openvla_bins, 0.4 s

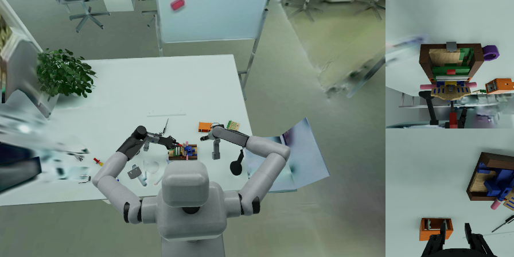R 82 71 1404, -26 18 95, -96 9 -27, 32. L -99 103 1357, 84 26 48, -3 -85 52, 13. Camera 1345, 0 -52 -86

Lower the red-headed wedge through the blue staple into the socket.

128 128 128 128 128 128 120 136 131 133 127 124 132 0
